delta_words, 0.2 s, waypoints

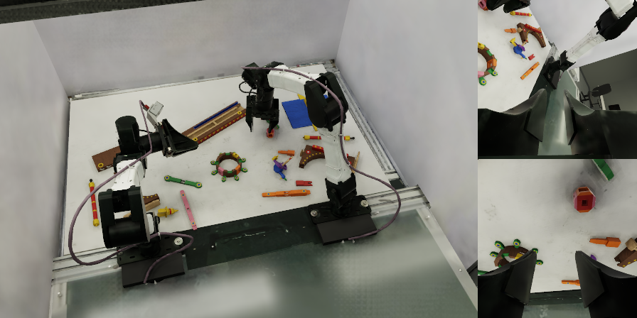R 76 1059 987, -4 99 15, 100 4 -5, 55. L -140 905 778, 91 6 41, 25 -88 -41, 24. Camera 1148, 0 78 62, 100 0 0

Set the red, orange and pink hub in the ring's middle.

R right 39 down 19 away 46 tipaway 6 ccw 6 tipright 2 open 1 L close 1
